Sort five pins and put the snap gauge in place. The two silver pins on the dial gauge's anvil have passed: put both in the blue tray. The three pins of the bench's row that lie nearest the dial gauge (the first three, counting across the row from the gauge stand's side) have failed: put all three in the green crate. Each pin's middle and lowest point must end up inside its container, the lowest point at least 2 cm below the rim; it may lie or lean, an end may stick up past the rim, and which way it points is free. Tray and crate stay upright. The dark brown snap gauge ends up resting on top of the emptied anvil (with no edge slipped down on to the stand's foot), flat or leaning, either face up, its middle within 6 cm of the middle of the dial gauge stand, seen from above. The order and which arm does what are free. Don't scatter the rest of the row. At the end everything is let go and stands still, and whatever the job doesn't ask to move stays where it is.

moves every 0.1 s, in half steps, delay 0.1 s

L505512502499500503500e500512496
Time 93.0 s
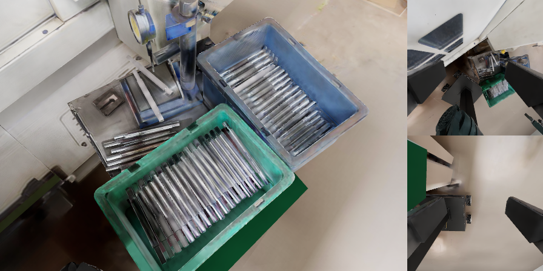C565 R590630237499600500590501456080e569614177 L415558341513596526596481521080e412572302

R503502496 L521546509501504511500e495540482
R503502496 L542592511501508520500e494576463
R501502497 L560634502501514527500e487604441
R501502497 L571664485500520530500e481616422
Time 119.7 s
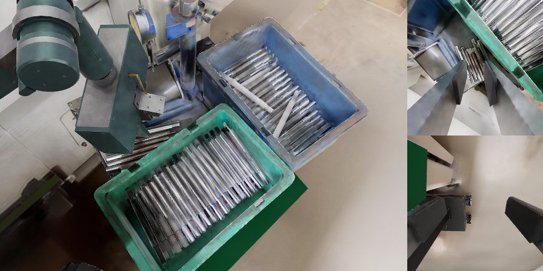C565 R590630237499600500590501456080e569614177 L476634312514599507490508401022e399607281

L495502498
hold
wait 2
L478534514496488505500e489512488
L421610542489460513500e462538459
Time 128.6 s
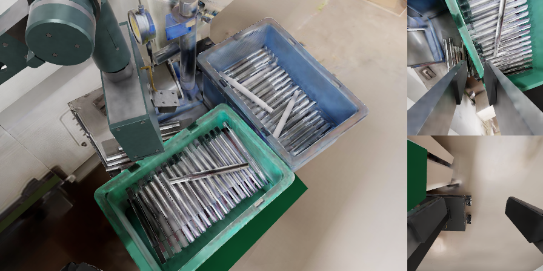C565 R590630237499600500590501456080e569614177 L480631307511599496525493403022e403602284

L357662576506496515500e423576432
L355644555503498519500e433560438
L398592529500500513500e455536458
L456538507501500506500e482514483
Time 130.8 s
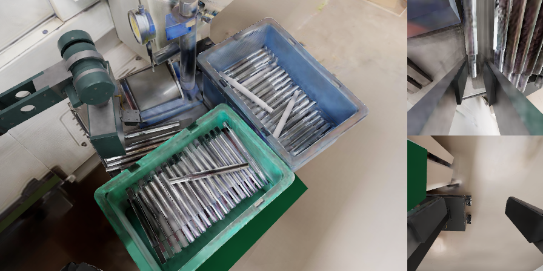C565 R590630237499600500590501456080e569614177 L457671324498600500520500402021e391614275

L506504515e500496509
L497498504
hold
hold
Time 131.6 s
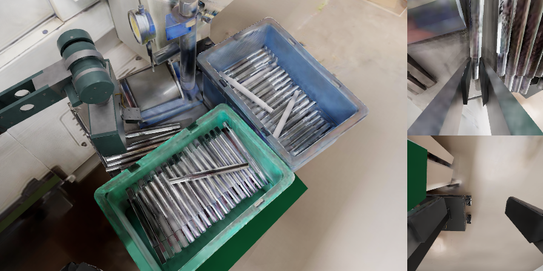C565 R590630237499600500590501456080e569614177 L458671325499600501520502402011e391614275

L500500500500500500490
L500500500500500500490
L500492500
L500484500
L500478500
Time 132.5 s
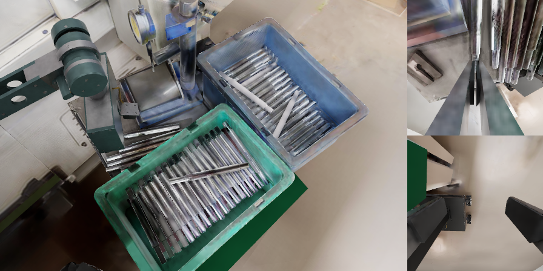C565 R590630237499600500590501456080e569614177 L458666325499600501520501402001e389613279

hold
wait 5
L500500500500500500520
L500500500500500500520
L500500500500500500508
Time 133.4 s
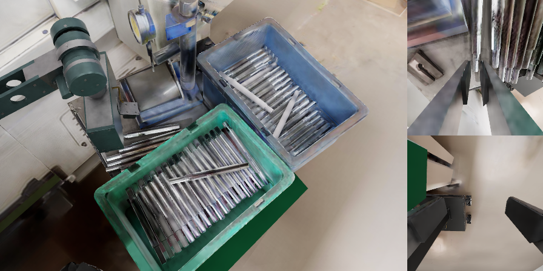C565 R590630237499600500590501456080e569614177 L458666325499600501520501402016e389613279

hold
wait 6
L500512500e499500498
L503536501e498502496
L503540501e499502498
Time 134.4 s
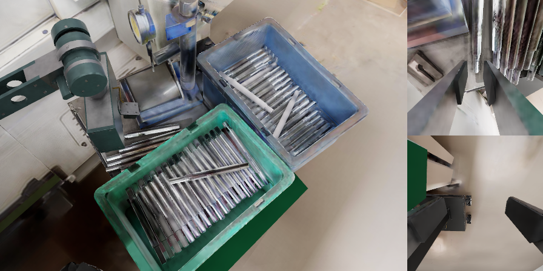C565 R590630237499600500590501456080e569614177 L458667325500600502520502402020e389613279

L499522498e500500500
L497506499
hold
hold
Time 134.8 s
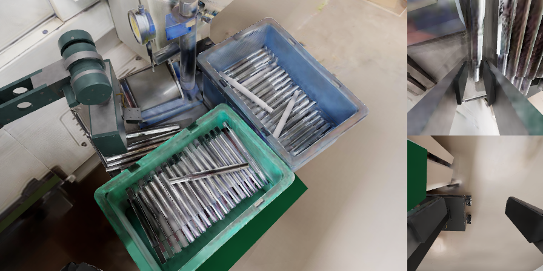C565 R590630237499600500590501456080e569614177 L459671325499600502520502402020e388613279

hold
L500500500498500501480
L500500500498500501480
L499500503500500500490
L499500503500500500490
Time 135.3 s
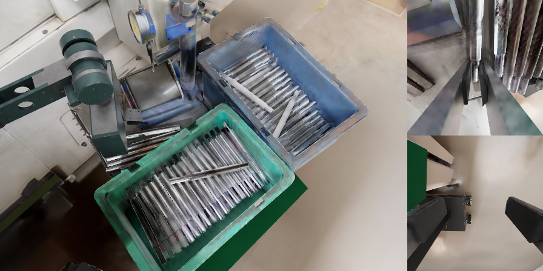C565 R590630237499600500590501456080e569614177 L459671325499600500519501402011e389613279

L501500502500500500490
L500492500
L498484501
L501476502
L501472502
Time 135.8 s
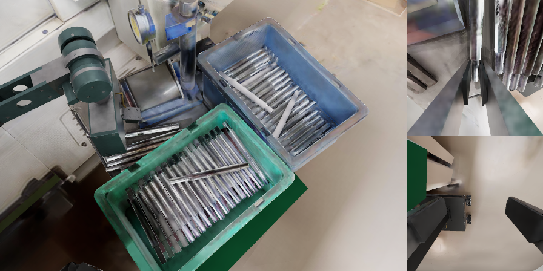C565 R590630237499600500590501456080e569614177 L458670325499600500519501402011e388613280

L501478502e489492522
L503490501e488494520
L497498504
hold
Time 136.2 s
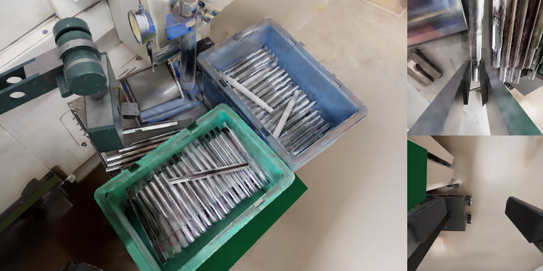C565 R590630237499600500590501456080e569614177 L458666325498600500519501402011e388611282

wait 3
L514474492499498498490e511494503
L540408472497494495490e533480512
L560340447496494493490e557462522
L559308437496496493490e569448527
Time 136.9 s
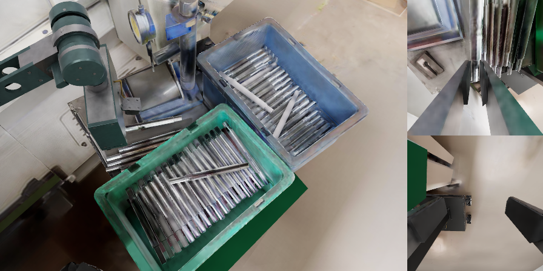C565 R590630237499600500590501456080e569614177 L462654321500600498523498403011e392609284

L541322440499500494490e564448523
L521382459e543464513
L509452484e518486504
L503490496
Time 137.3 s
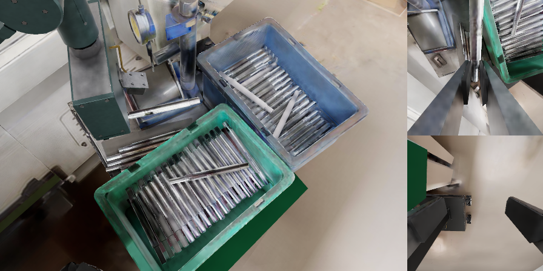C565 R590630237499600500590501456080e569614177 L470624310504600498523497403011e402600288

hold
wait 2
L515506490e502496504
L548522463502504499490e506488511
L576544430500506500490e509480518
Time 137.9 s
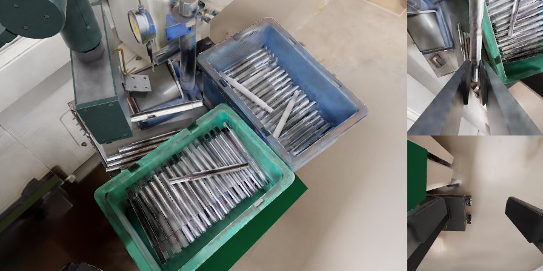C565 R590630237499600500590501456080e569614177 L473625308504600497523497403011e403599288

L579566406e514472522
L560580400498502505490e514472522
L534580414498500510490e514474518
L513554448499498507490e510482510
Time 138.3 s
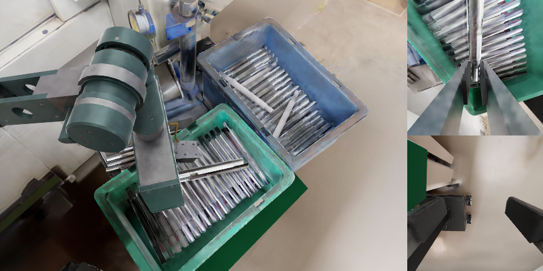C565 R590630237499600500590501456080e569614177 L487639288502600496521495402011e405595292

L502520483e503494505
hold
hold
hold
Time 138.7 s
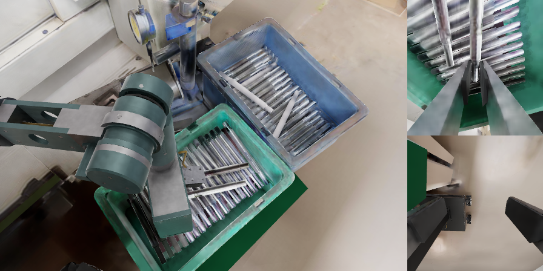C565 R590630237499600500590501456080e569614177 L488643284500600496522496402011e407593293

hold
L500490500500500500514
L500480500500500500510
L500486500e507508487
Le504512486
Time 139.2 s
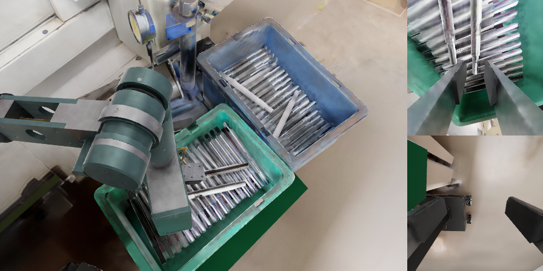C565 R590630237499600500590501456080e569614177 L488641284500600496522496403022e407592293

L502502495
hold
hold
hold
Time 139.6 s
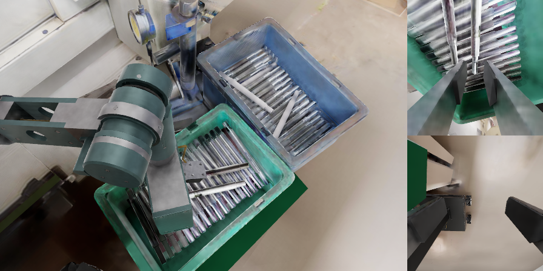C565 R590630237499600500590501456080e569614177 L488641284500600496523496403022e407594292

hold
L498490510e498506496
L491464539502502495500e494518485
L476444569504500491500e489534472
L453446582502494492500e489540463
L439460573498492496500e489536463
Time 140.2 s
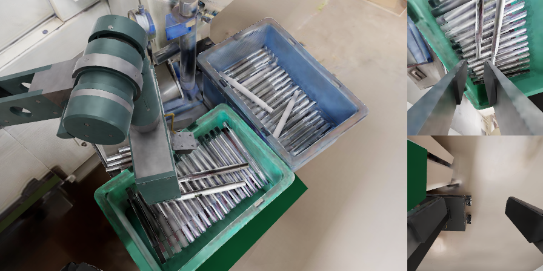C565 R590630237499600500590501456080e569614177 L484633295503600499522498402022e406597288

L451478549497492499500e493524474
L480492518e498510488
hold
hold
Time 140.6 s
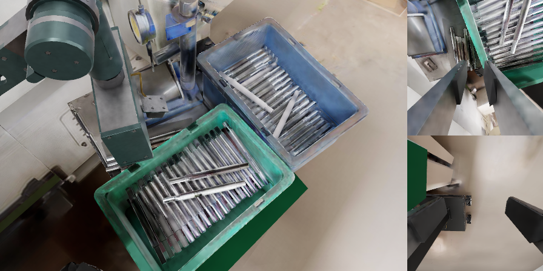C565 R590630237499600500590501456080e569614177 L476629304504600498526497404022e405602283

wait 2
L494522514e490510494
L471574552499494498500e467532481
L430632589501490502500e443556465
L388666600502490508500e428562454
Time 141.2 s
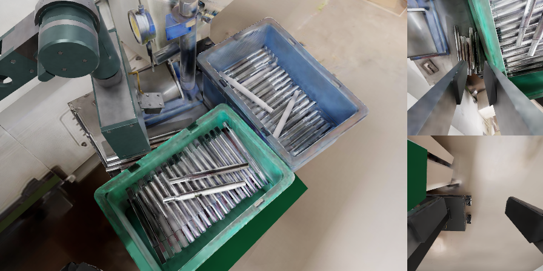C565 R590630237499600500590501456080e569614177 L473639311506600499528497404022e401606281

L372660584502492512500e432554453
L400610551503496510500e453534466
L457546516e479514486
L491510500
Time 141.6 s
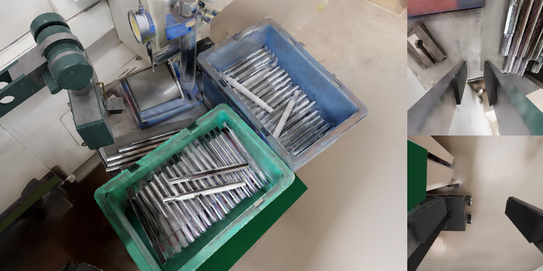C565 R590630237499600500590501456080e569614177 L451666326499600501532501405022e389616273

hold
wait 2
L508510480e499504494
L523530440500502500500e492514477
L526534430e489516472
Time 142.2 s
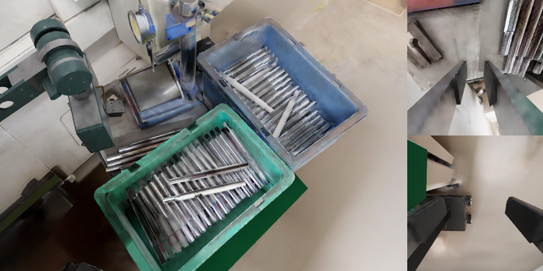C565 R590630237499600500590501456080e569614177 L452667323499600501532502405022e388616272

L513518461e496508484
L502504490
hold
hold
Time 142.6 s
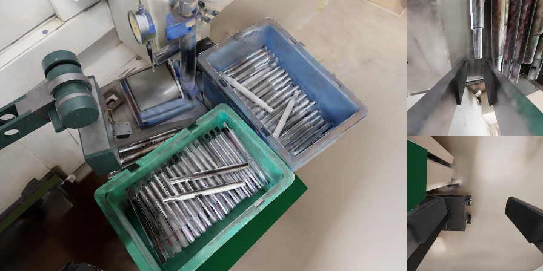C565 R590630237499600500590501456080e569614177 L455671316499600501531502405021e387618269

hold
hold
L513502507e508492514
L536502517e521478534
L536500521e522476538
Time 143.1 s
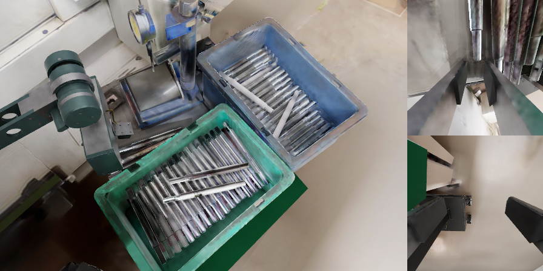C565 R590630237499600500590501456080e569614177 L456671317498600501530501405021e388618270

L518500513e513486520
L505500504
hold
hold
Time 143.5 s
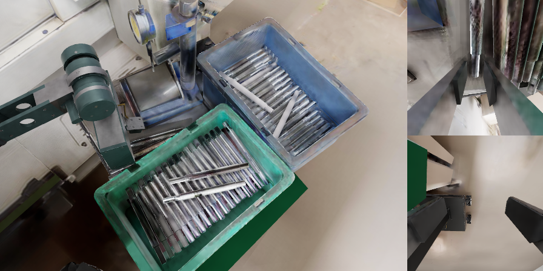C565 R590630237499600500590501456080e569614177 L460671319499600501531501405021e390615274

hold
L500500500500500500479
L500500500500500500479
L500500500500500500490
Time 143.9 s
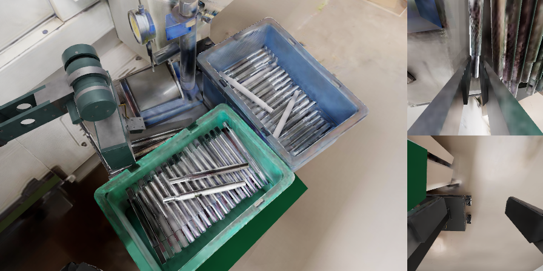C565 R590630237499600500590501456080e569614177 L461671319499600501531501405011e390615274

L500500500500500500490
L500500500500500500490
L500492500
L500484500
L500478500
L501474502e490490528
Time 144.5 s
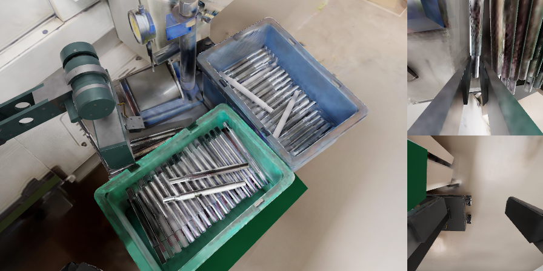C565 R590630237499600500590501456080e569614177 L460669319499600501531501405011e390615274

L501478502e487488534
L497490506
L500498500
hold
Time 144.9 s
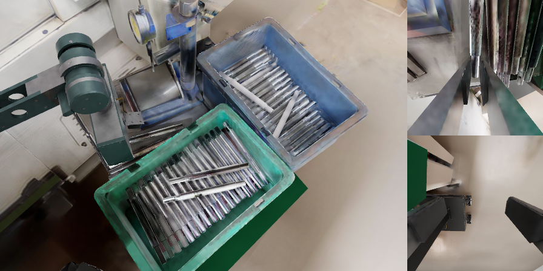C565 R590630237499600500590501456080e569614177 L461666319499600501530501405011e389613278

hold
L505476502e508496502
L518414500498500492490e523488506
L528352497498502483490e540480506
L523326492499504480490e547476507
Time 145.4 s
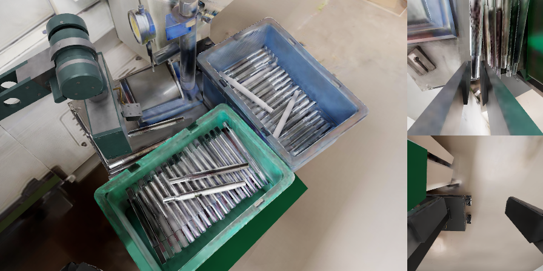C565 R590630237499600500590501456080e569614177 L462654318502600500530499405011e392612279

L510342488500504482490e544474506
L502396492501502486490e529482503
L501458497501502493490e512494501
L502492499
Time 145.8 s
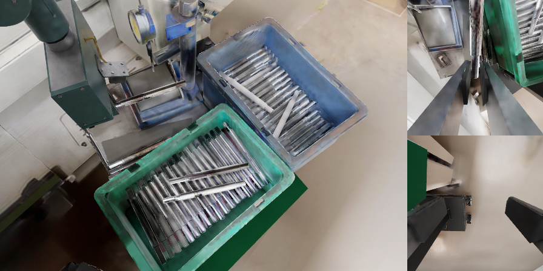C565 R590630237499600500590501456080e569614177 L464627317513599500528496404011e399608280

hold
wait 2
L508500494e502498504
L532502474501502502490e503494510
L557508445502506504490e507488517
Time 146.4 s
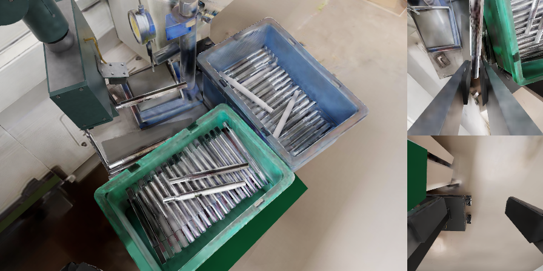C565 R590630237499600500590501456080e569614177 L466627315513599499527496404011e400607280

L570518418502508504490e507484521
L566532399501508506490e508482523
L552546389501508511490e509478525
L531554388500506513490e510478522
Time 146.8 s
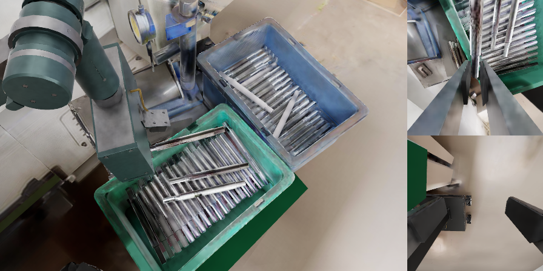C565 R590630237499600500590501456080e569614177 L480632296510599499523497403011e401604284

L511556401500502513490e508482519
L499550426499500512490e506486515
L495534457500500509490e505490509
L497514486e502496504
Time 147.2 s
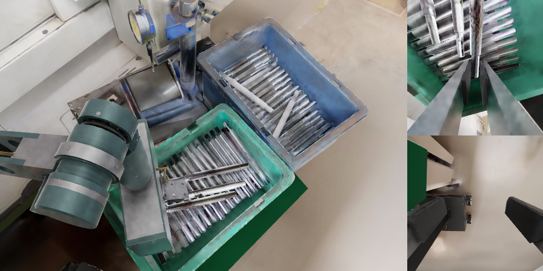C565 R590630237499600500590501456080e569614177 L482643277501600498522498402011e403601288

hold
hold
hold
hold
L500488500500500500540
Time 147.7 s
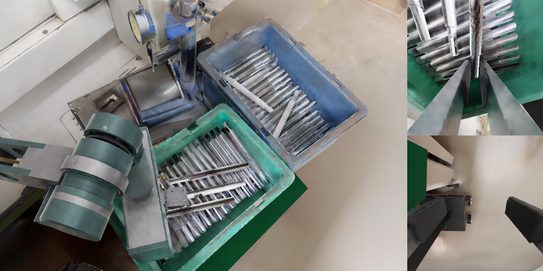C565 R590630237499600500590501456080e569614177 L482644276500600499522499402011e403600288

L500480500500500500540
L500486500500500500540e506508486
L500496500500500500518e503510485
L500502496499500498507
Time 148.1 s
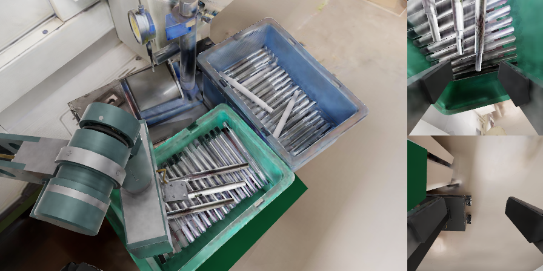C565 R590630237499600500590501456080e569614177 L482641277500600499523499403064e404600288

L502500499
hold
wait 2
L505494504501500497500e500504496
L516478521501498488500e498514483
